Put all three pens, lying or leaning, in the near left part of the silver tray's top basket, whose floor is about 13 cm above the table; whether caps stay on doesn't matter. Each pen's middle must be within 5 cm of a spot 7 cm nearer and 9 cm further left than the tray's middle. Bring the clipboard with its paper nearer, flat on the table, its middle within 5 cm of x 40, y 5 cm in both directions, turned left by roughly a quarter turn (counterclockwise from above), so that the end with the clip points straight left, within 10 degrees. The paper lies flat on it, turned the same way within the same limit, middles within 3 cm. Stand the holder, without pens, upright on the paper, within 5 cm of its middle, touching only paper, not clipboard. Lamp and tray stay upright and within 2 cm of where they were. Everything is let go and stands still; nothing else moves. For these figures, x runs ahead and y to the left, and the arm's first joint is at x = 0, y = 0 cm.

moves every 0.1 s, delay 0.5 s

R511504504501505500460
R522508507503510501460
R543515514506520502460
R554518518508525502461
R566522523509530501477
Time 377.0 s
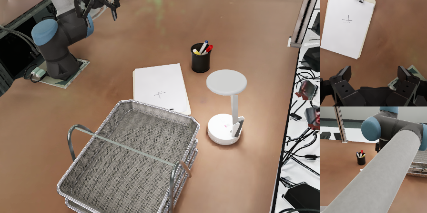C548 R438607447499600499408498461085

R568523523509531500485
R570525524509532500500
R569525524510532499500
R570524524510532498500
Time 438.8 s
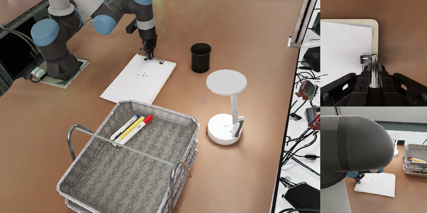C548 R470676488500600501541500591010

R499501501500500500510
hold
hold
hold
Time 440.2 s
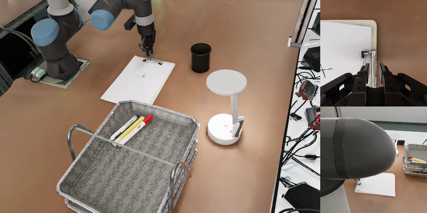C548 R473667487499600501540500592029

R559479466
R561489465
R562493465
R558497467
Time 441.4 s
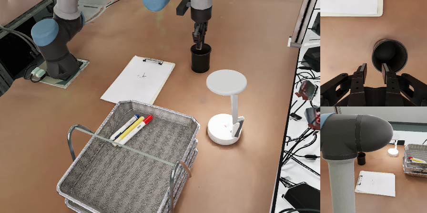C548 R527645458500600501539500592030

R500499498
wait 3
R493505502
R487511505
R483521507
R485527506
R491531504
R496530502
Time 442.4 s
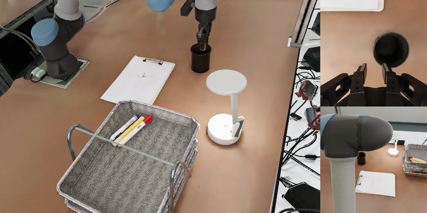C548 R528645456499600501540500592030

R499526501
R499522501
R499513501
R499507501
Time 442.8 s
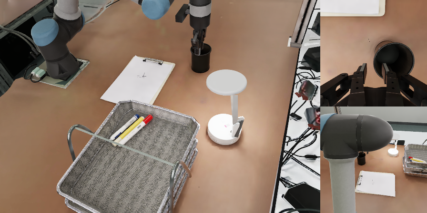C548 R523654458499600501540500592030

R498502501
R499502501
R499501501500500500470
R500501501499500500470
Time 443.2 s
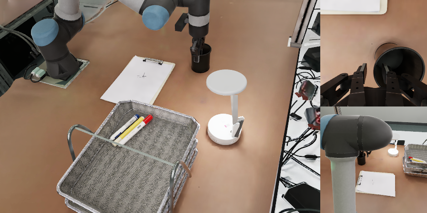C548 R523661458500600501540500592030

R500500501499500500471
R500500501500500499487
R499500501500500500492
R499500500500500500492
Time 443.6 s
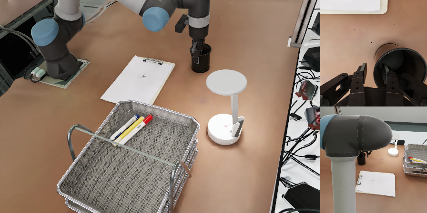C548 R523662458499600501540500592029

R500500500500500500492
hold
hold
hold
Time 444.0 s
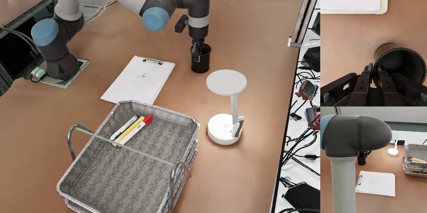C548 R523662459500600500540500592008

hold
hold
hold
hold
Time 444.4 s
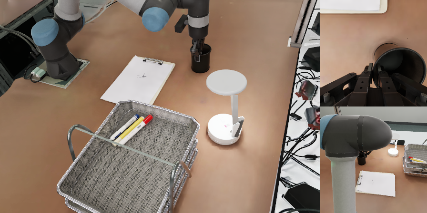C548 R523662459500600500540500592007

hold
R495490499501500500493
R491479498503500499493
R481471496504500499493
R474471494504500499493
R457479489503500499493
R446487486
R435494483
R434496483501500499494
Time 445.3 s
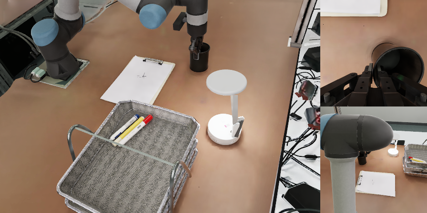C548 R520656458501600503540497592007

R432498482
R433498482
R433498482
R434498482501500499494
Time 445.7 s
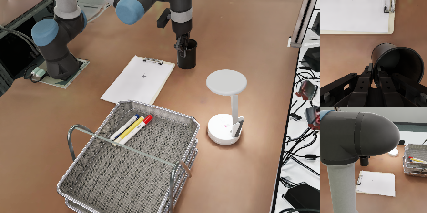C548 R502651454502600505540494592006

R440501484
R447504486
R461509490
R470512492
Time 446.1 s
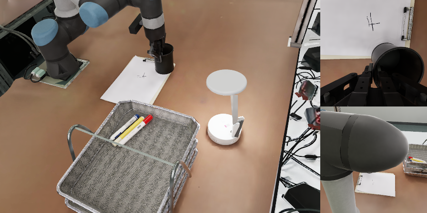C548 R478651448502600507540493592006

R485508495
R494503498
hold
hold
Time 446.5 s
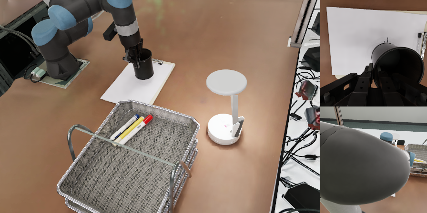C548 R458652443503600507540492592006

hold
hold
R500506500
R500513500
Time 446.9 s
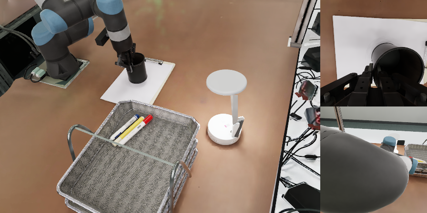C548 R454655442503600507540492592006

R499516501
R500513500
R500508500
R500504500
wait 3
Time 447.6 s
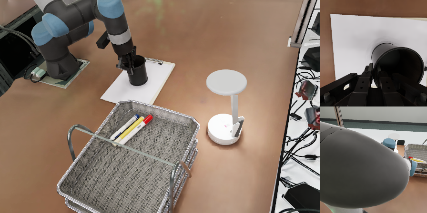C548 R454659442503600507539492592006

R499501501500500500524
R499500501500500500524
R500490500500500500524
R500479500500500500513
R502464499
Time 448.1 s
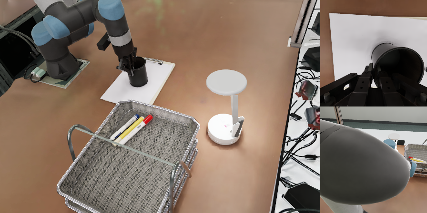C548 R454660441503600507539492592006

R504456498499500500500
R509449495496500501500
R512448494494500502500
R512457495494500502500
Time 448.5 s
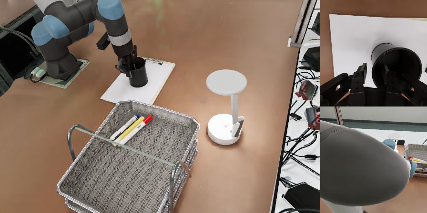C548 R454657442503600507540492592030

R510467496496500502500
R505483498
R503492499
hold
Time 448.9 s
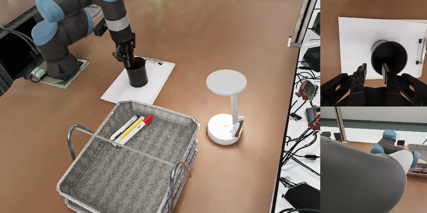C548 R456641440501600504540496592030

hold
hold
hold
hold
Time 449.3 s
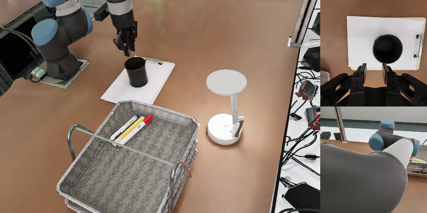C548 R458633439499600501540500592030

hold
hold
hold
hold
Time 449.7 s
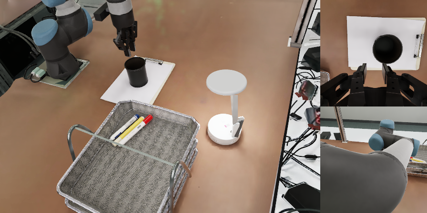C548 R458633440500600501540500592030

hold
hold
hold
hold
